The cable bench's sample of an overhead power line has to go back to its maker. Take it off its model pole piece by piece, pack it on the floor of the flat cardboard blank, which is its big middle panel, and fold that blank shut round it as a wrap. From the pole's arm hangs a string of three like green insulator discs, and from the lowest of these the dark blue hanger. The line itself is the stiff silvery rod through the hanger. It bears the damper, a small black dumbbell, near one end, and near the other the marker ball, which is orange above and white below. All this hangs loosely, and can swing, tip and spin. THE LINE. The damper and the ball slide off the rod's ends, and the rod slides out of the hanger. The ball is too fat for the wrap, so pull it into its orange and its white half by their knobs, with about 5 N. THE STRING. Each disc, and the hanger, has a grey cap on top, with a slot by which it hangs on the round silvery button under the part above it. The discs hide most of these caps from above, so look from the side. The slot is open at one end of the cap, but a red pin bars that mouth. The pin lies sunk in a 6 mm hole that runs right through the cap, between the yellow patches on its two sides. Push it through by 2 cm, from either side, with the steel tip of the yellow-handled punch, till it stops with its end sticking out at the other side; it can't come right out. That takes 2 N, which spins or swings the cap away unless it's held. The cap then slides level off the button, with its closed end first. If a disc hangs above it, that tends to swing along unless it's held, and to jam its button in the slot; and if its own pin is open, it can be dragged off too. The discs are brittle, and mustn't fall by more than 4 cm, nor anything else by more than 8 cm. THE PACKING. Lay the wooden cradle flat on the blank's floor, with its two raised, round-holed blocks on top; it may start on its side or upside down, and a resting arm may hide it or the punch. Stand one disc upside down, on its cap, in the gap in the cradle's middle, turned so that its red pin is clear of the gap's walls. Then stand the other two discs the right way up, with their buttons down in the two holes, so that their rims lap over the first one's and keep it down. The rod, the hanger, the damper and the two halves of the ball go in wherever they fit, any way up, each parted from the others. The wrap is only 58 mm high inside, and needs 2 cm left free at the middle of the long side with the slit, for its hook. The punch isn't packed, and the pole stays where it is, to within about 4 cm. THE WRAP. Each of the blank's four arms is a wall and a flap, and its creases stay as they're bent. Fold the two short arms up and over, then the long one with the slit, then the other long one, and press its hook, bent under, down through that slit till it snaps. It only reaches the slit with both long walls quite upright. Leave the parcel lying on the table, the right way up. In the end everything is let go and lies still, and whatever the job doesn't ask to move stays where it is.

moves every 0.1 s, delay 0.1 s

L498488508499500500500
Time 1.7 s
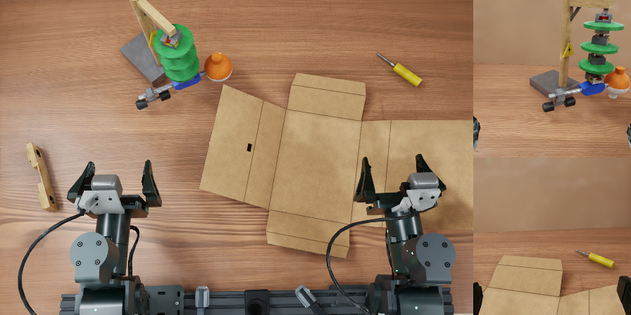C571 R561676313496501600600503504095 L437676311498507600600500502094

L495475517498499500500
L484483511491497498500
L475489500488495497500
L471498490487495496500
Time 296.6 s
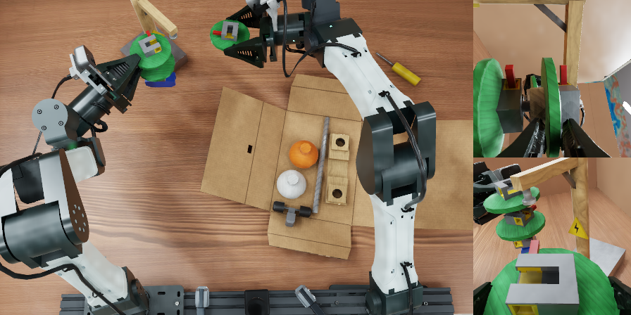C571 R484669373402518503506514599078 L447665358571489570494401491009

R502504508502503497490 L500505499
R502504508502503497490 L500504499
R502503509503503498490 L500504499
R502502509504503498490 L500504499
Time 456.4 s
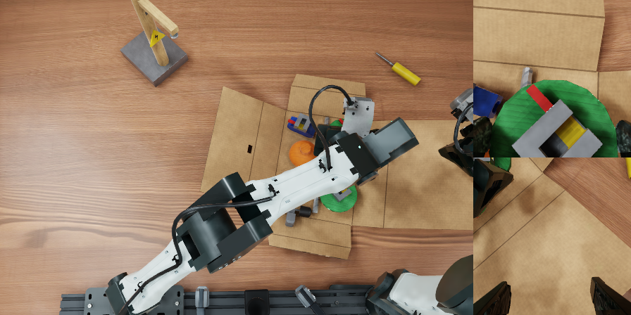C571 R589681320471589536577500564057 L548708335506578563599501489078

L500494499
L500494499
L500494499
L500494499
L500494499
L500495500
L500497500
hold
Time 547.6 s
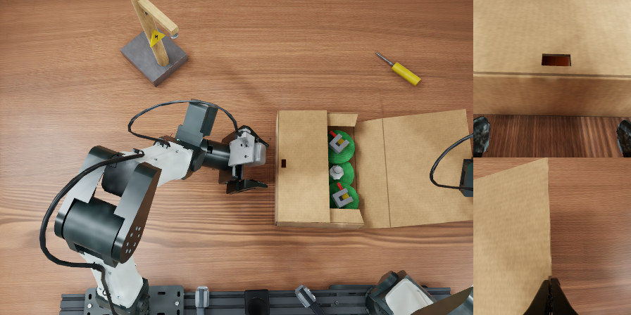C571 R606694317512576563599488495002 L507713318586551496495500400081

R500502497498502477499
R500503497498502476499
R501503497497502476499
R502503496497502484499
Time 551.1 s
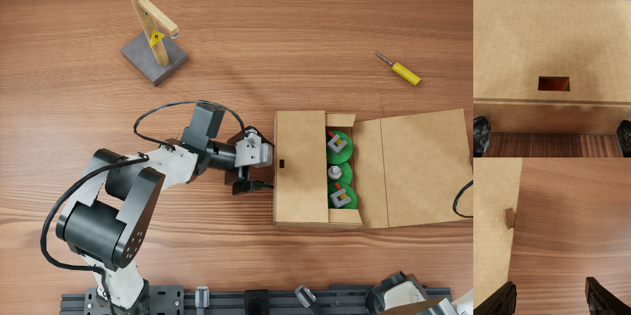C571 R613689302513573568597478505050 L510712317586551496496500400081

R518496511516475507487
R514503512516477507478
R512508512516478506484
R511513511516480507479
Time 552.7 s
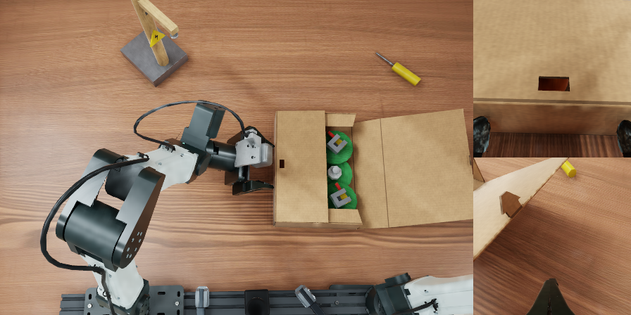C571 R615700307461549578589500545000 L510712317586551496496500400081

R498508500
R498508500
R498508500
R497508499
R497508499
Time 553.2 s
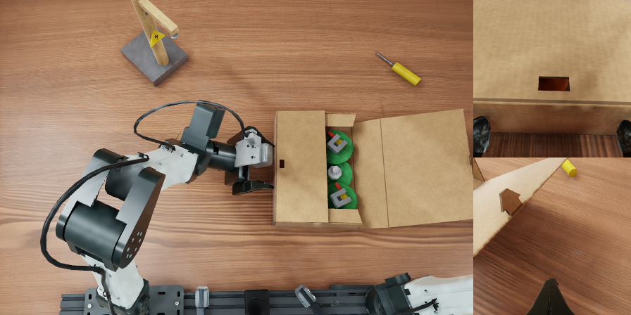C571 R615700307461549578589499545000 L510712317586551496496500400081

R497508499
R498507499
R498507499
R498506500
R498505500
R498505500
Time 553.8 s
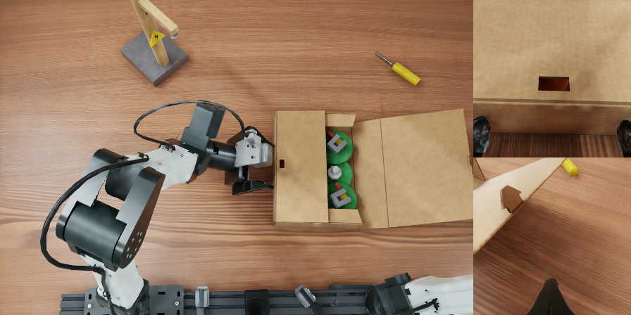C571 R615701307460548578589500546000 L510712317586551496496500400081

R499504500
R499504500
R499504499
R499504500
R499504500
R499504500
R499504500
R499504500
R499503500
R499502499
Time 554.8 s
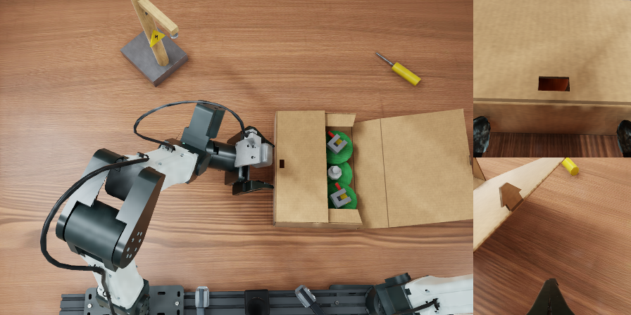C571 R615701307460548578589500546000 L510712317586551496496500400081

hold
hold
hold
R496510500
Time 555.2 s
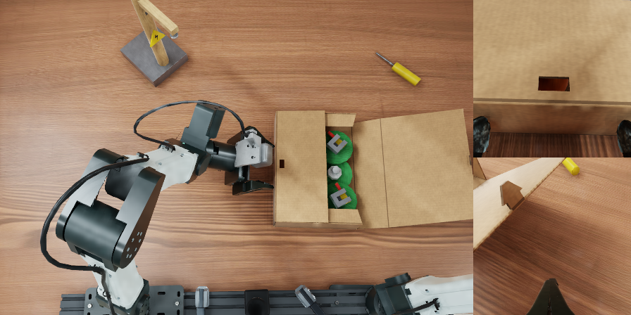C571 R614702307459548578589500546000 L510712317586551496496500400081

R493519500
R488523500
R484523500
R480517502499501503500
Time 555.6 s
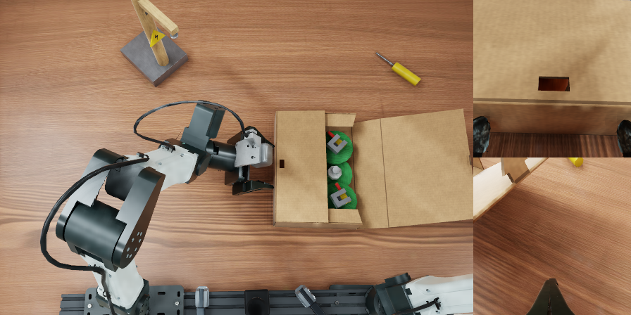C571 R612708307460548578589498546000 L510712317586551496496500400081

R476514502499501504500
R475494502498500504500
R477475502
R482457504500499499500
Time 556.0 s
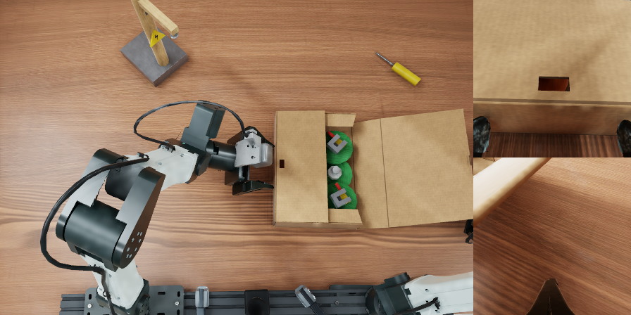C571 R604713307458548577588501547000 L510712317586551496496500400081

R481451503
R479452503500498499500
R477453503500497499500
R474454504499496499500
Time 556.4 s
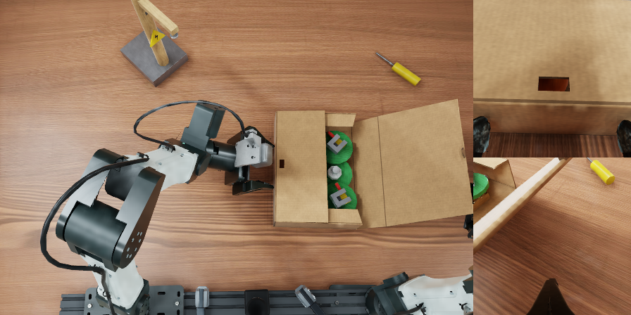C571 R596699307456548576587501550000 L510712317586551496496500400081

R474454504499495498500
R473456505500494496500
R471458505500493496500
R467462504499492496500
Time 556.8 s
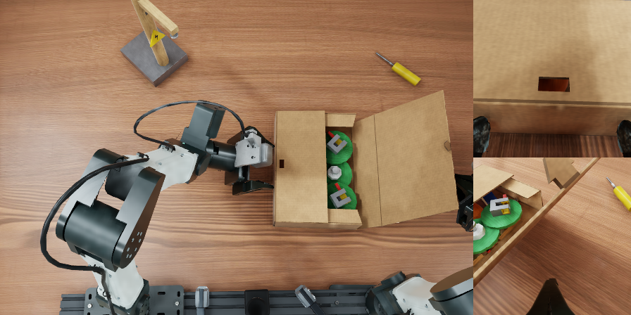C571 R585687308449548571582502557000 L510712317586551496496500400081

R465464504498491496500
R464469503498490496500
R463474503497490496500
R473480502497493496500
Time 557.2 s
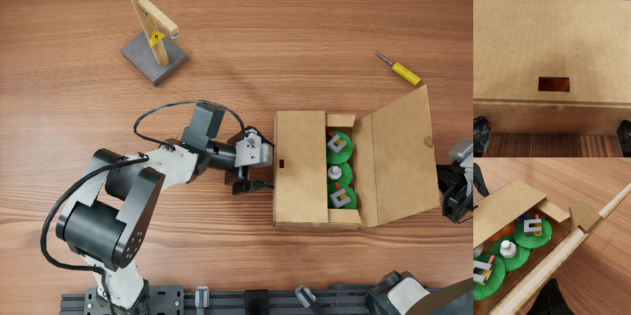C571 R572678309441550564574501567000 L510712317586551496496500400081

R472481502497493496500
R468482502497491496500
R473484502498493497500
R472486503498494496500
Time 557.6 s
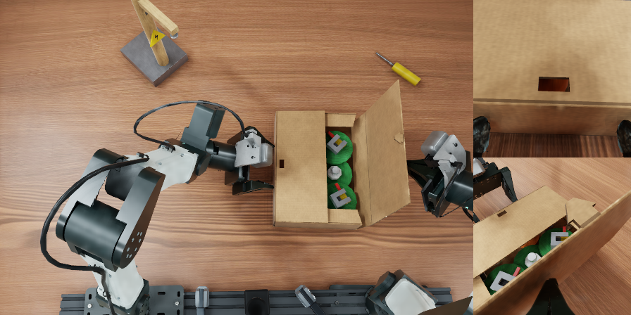C571 R561675309435554554564502576000 L510712317586551496496500400081

R467488504498493495500
R472489503498495496500
R471493503496496497500
R467497505496495497500
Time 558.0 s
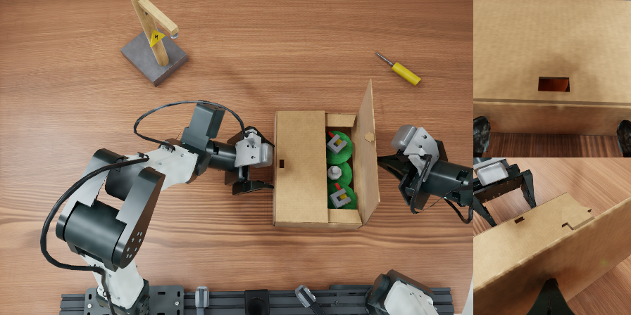C571 R550674310432558546555499583000 L510712317586551496496500400081

R472497503496497497500
R472505501495497497500
R469511502495496496500
R475511500495497497500
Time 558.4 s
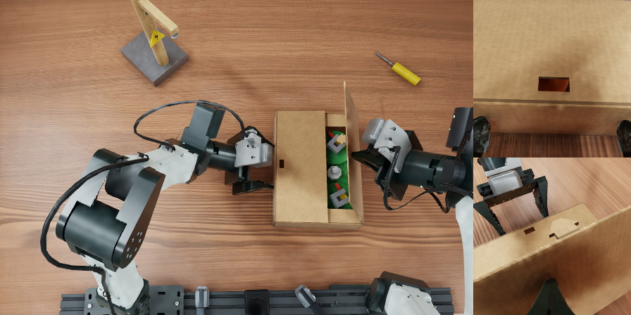C571 R540675312431561539547497588000 L510712317586551496496500400081

R476516501493498497500
R474522503494496496500
R478520502494497497500
R482523502494499496500
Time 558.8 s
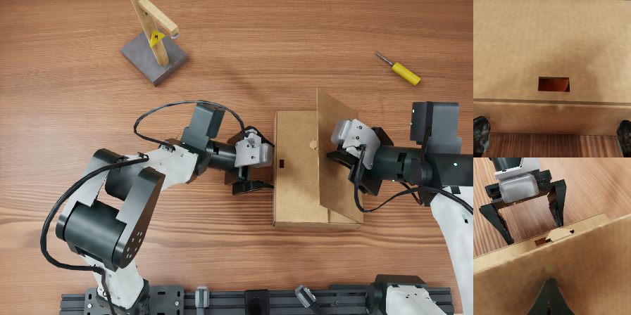C571 R530680313430564531539498592000 L510712317586551496496500400081

R484524503496499496500
R484526503495499495500
R491519501496501496500
R495516502497502496500
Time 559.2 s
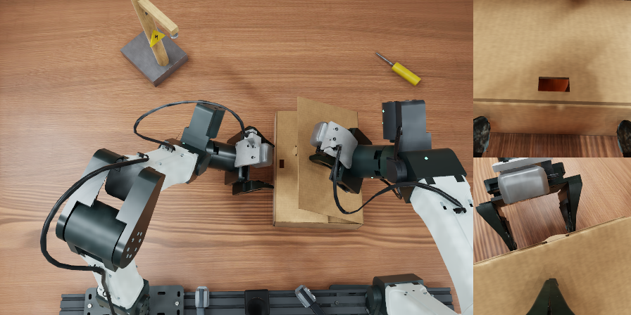C571 R524687314430566526534499594000 L510712317586551496496500400081

R497515502497503496500
R496517502497503495500
R497515502497503495500
R499513502498504495500
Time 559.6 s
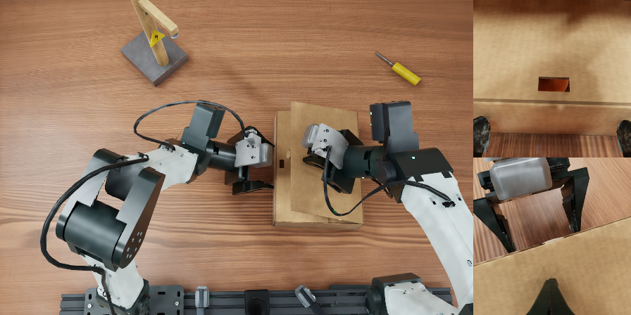C571 R522691314431568525533500594000 L510712317586551496496500400081

R499512502498504496500
R499512502498503496500
R499513502497503496500
R500511502498503496500
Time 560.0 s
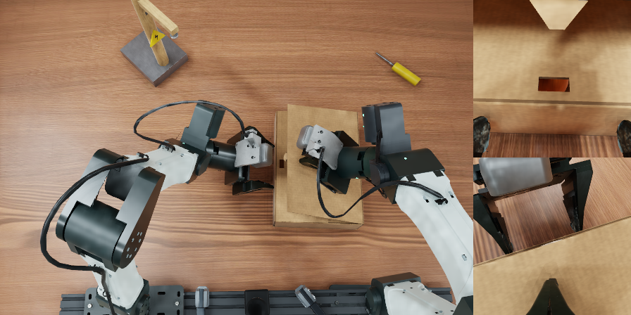C571 R520694315432569524533500594000 L510712317586551496496500400081

R501508501498503496500
R502506501499503497500
R502505501499503497500
R503504501499503497500
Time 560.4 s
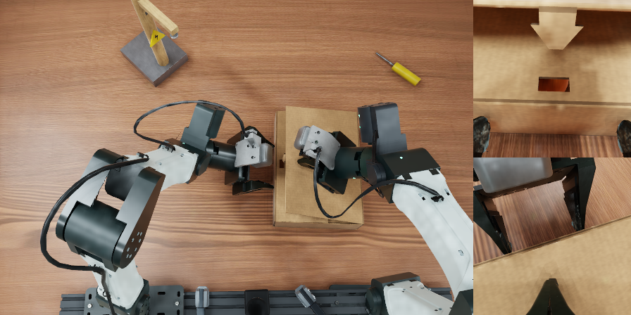C571 R520696315432570524533500594000 L510712317586551496496500400081

R503504501499503497500
R503504501499503497500
R503504501499503497500
R503504501499503497500
R503504501499503497500
R503504501499503497500
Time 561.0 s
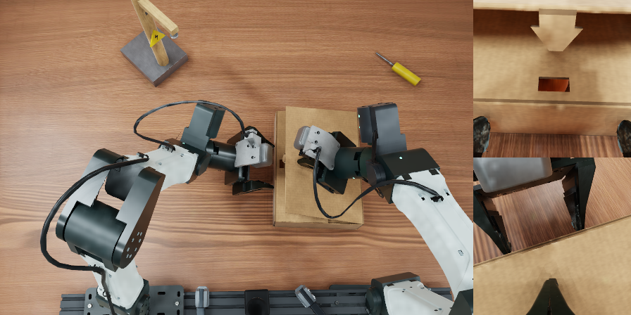C571 R520696315433570524534500594000 L510712317586551496496500400081

R503503501499502498500
R502502501
hold
hold
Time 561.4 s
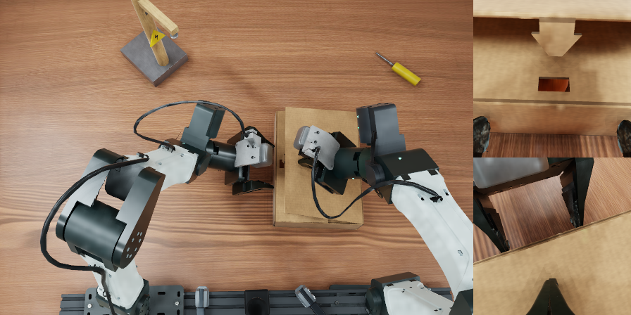C571 R520696315434571525535500594000 L510712317586551496496500400081

R500506501
R498511502
R497514501
R496515500
R497514500
